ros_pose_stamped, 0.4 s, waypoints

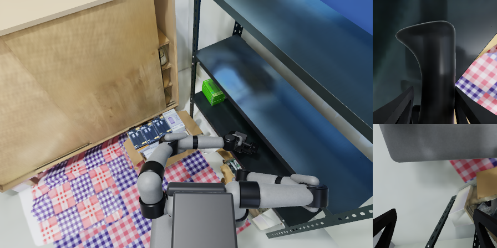R 77 -225 441, -43 -1 -90, 89 -15 -43, 89. L 376 -263 477, 16 -33 -93, -87 40 -29, 44. Camera -174 29 1640, 51 1 -86, 3 -100 1
right_pose: {position: {x: 0.0768, y: -0.2246, z: 0.4414}, orientation: {x: -0.738, y: -0.638, z: 0.172, w: 0.140}}
right_gripper: {position: 0.0890}
left_pose: {position: {x: 0.3763, y: -0.2630, z: 0.4773}, orientation: {x: 0.513, y: -0.838, z: 0.187, w: 0.021}}
left_gripper: {position: 0.0444}

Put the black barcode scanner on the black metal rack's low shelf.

right_pose: {position: {x: 0.0765, y: -0.2246, z: 0.4414}, orientation: {x: -0.736, y: -0.639, z: 0.171, w: 0.142}}
left_pose: {position: {x: 0.3506, y: -0.3603, z: 0.4629}, orientation: {x: 0.414, y: -0.888, z: 0.193, w: 0.040}}
left_gripper: {position: 0.0216}
